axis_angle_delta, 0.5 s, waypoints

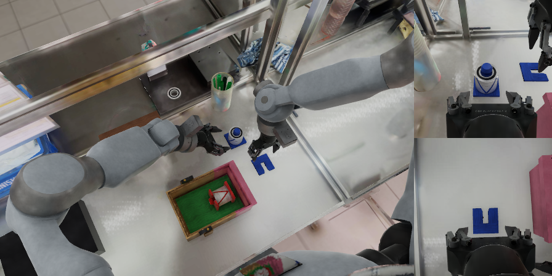R 360 -233 57, -14 0 -99, 0 100 0, 74. L 474 -145 47, 0 -71 -71, -100 -1 1, 72. Camera 129 85 988, 37 -17 -91, -42 -91 0

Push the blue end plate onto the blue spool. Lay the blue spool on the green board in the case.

right position: -0.6 0.0 -4.1; gripper: 7.4
left position: 0.3 -3.9 -3.3; rotation: 0.43 -0.18 -0.89 0.7; gripper: 7.1
